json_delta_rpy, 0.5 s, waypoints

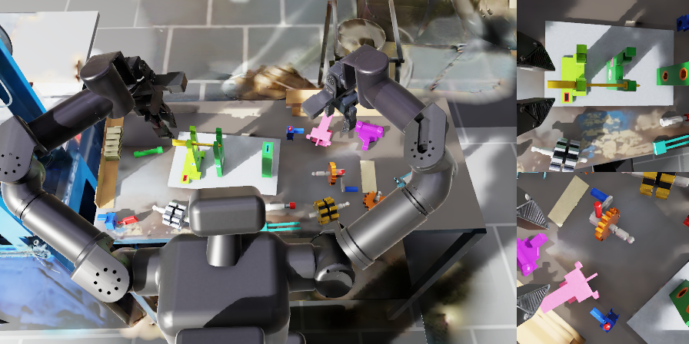R 496 -319 212, 12 -9 -99, 81 58 5, 63. L 454 173 243, -3 -26 -97, -99 12 0, 32. Camera -323 -65 1276, 52 -1 -85, -2 -100 0

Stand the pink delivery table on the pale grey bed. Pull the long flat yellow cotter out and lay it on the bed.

{"right": {"position": {"x": 47.5, "y": 15.0, "z": -49.5}, "rotation": {"roll": -4.1, "pitch": -1.5, "yaw": 20.7}, "grip": 0.48}, "left": {"position": {"x": -0.8, "y": -2.3, "z": -7.7}, "rotation": {"roll": 0.0, "pitch": 0.2, "yaw": 0.0}}}
